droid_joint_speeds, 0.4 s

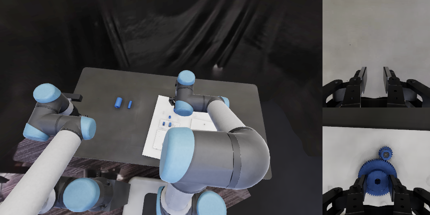R joints -181 -74 119 -133 -90 5, 493 -121 49, -2 0 -100, -9 -100 0, 31. L joints -180 -109 136 -117 -90 0, 310 381 140, 0 -1 -100, 0 -100 1, 25. Camera 40 -42 951, 44 3 -90, 10 -100 2

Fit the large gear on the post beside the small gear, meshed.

[0.00, 0.01, 0.01, -0.02, 0.00, 0.00, 1.00, 0.00, 0.00, 0.00, 0.00, 0.00, 0.00, 0.71]
